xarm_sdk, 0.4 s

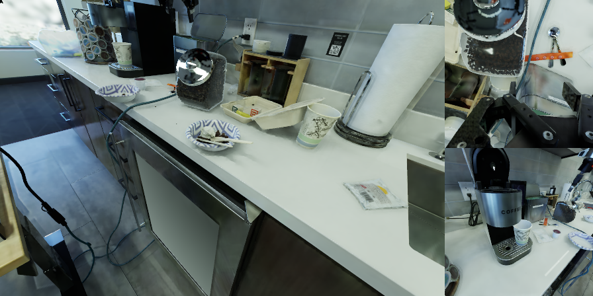R 680 -49 281, 32 5 -95, -36 93 -7, 68. Camera 207 -673 282, 64 52 -56, 67 -73 10
arm.set_servo_cartesian([679.9, -48.6, 280.6, -175.6, 18.5, -157.7])
arm.set_gripper_position(656)

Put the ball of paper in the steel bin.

arm.set_servo_cartesian([613.0, -103.3, 276.9, -174.8, 13.3, -141.5])
arm.set_gripper_position(651)
